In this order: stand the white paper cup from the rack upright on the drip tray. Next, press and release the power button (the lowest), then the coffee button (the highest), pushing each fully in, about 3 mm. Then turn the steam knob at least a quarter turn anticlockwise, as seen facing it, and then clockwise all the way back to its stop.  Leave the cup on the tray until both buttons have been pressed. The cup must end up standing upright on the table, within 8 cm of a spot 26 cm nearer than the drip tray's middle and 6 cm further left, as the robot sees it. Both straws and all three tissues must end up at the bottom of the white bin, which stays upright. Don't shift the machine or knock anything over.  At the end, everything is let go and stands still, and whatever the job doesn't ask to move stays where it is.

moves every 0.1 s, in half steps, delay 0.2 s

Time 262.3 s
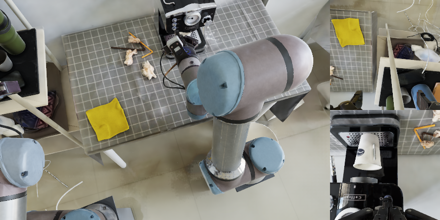C569 R509697405478527594403500478001 L389648318483588545406499467088

R494464517
R495478515
R497486512
R497492505
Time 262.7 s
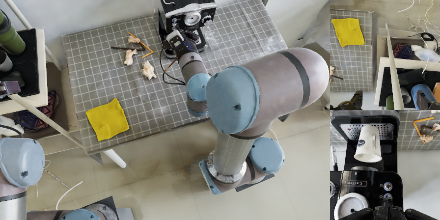C569 R508691406479527594403500478001 L389648318483588545406499467088

R498494504
hold
hold
hold
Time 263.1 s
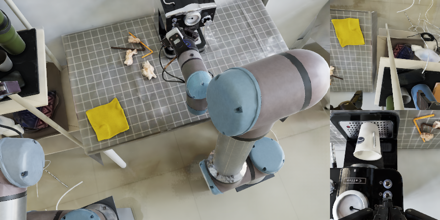C569 R508690407478527594403500478001 L389648318483588545406499467088

R502498501
R501500503
R501500503
R502500505
R499500506
R499502506
R499502506
R499504506
R499504506
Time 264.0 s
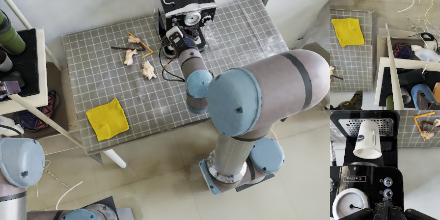C569 R508689408478526594402499478001 L389648318483588545406499467088

R499504506
R499504506
R497504505
R497504505
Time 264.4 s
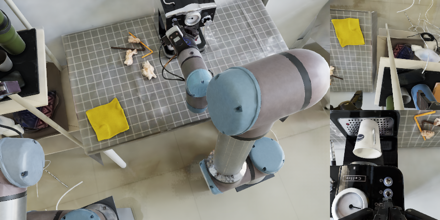C569 R508689409478526594402499478001 L389648318483588545406499467088

R497504507
R497504507
R499504506
R499504506
